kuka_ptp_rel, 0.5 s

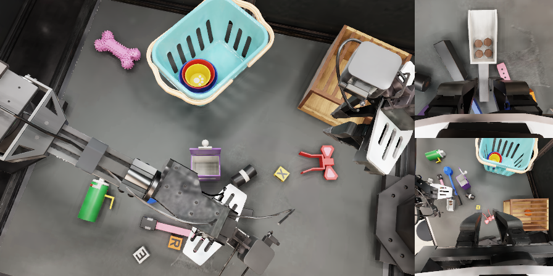R joints -15 -32 32 -1 60 0, 85 -179 251, 14 48 -86, 97 -26 1, 33. L joints -11 37 -15 1 68 10, -99 -32 30, 0 -2 -100, -93 37 -1, 26. Camera -115 -29 700, 28 8 -96, 24 -97 -1

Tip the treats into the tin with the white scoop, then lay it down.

R: GRIP(33.8)
L: PTP_REL {A1 -0.13, A2 0.22, A3 -0.22, A4 0.00, A5 0.05, A6 -0.14}
L: GRIP(26.7)
